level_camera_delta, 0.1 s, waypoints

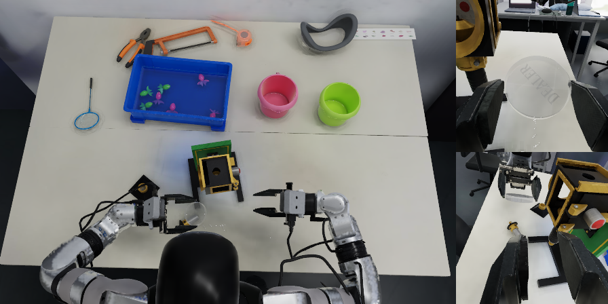R 77 872 199, -95 29 7, 1 -22 98, 31. L -79 929 184, 99 9 6, 6 0 -100, 57. Camera 1079, 1 94 35, 100 -1 0

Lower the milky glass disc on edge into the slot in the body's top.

R488508498522494494501 L500499500500501500459
